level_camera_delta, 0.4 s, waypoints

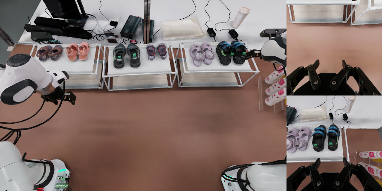R 644 712 611, 0 91 41, 100 0 2, 86. L -421 760 342, 0 100 0, 100 0 1, 83. Camera 1012, 0 89 46, 100 0 0

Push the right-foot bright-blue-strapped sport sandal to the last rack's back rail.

R499502502500500500500 L500500500500500500501
